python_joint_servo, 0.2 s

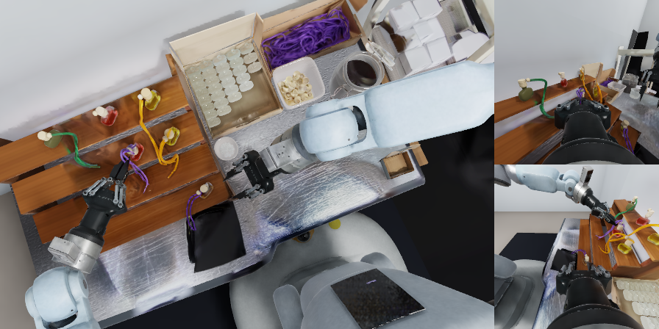R joints 31 58 -80 112 68 -27 -14, 320 142 192, -8 66 -75, 99 11 -1, 40. L joints 90 -37 -53 -103 -44 8 40, 456 336 214, 74 -58 -34, -62 -79 0, 5. Camera 281 113 1021, 9 -3 -100, -34 -94 0
right.servo_j([0.538, 1.020, -1.404, 1.951, 1.195, -0.476, -0.247])
right.gripper.move(0.040)
left.servo_j([1.573, -0.641, -0.921, -1.799, -0.771, 0.137, 0.698])
left.gripper.move(0.005)

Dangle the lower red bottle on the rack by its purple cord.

right.gripper.move(0.041)
left.servo_j([1.606, -0.634, -0.992, -1.845, -0.791, 0.188, 0.705])
left.gripper.move(0.000)
